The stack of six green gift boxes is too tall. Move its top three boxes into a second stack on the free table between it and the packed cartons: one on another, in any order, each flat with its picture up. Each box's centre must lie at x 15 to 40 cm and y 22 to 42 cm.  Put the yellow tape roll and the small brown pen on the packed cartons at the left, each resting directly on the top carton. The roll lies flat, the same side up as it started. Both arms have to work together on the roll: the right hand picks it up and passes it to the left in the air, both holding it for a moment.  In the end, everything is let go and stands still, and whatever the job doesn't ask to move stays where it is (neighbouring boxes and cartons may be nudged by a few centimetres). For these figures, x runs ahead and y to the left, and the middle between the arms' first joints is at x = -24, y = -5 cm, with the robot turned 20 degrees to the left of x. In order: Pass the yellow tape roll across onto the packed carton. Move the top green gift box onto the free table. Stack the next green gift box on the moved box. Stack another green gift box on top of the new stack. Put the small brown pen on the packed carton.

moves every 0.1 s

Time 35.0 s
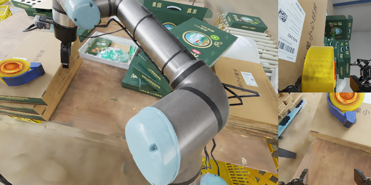C554 R427605362470595490476503597088 L354618361592526531524403508087

hold
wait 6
L502502501499500503500
L503503501498500506500
L505505502496500511500
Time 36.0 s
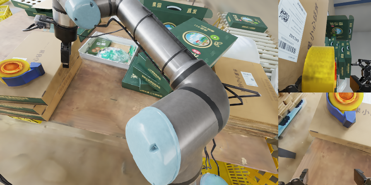C554 R427605363470595490476503597088 L354619361591528530526404509087

L507506502495500515500
L508507502494500518500
L508508503494500520500
L508509503493500521500
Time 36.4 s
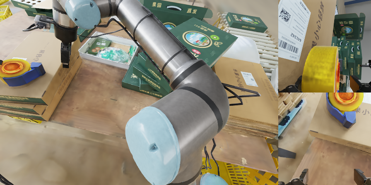C554 R427605363470595490476503597088 L356621361587541528539409513087

L508509503493500521500
L504508502493500521500
L500508501494500520500
L493503499496500516500
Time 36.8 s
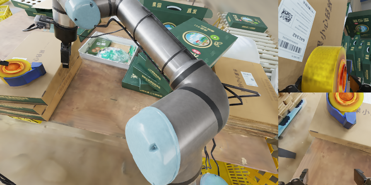C554 R427605362470595490476503597088 L357624362578557525554418518087

L487499497497499511500
L483495495499499506500
L481493494499500503500
L478490493
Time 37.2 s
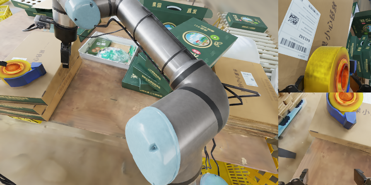C554 R427605362470595490476503597088 L354623361574563524559422520087

L478491493
L479492493
L482489494
L484485495
